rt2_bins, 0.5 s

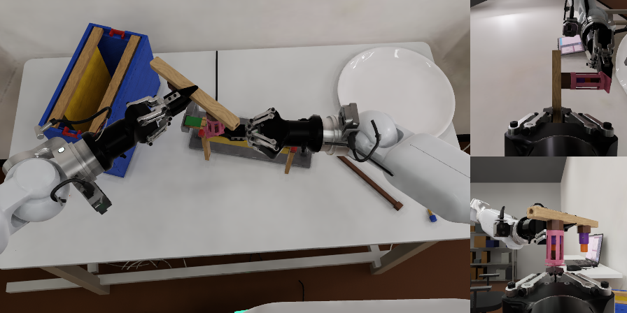R 477 52 355, -2 99 12, 100 2 0, 0. L 511 88 438, 58 -81 0, 0 0 -100, 14. Camera 108 26 1081, 40 -1 -91, -2 -100 0

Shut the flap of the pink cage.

0 128 128 123 128 128 128 255 128 128 129 128 128 128 255
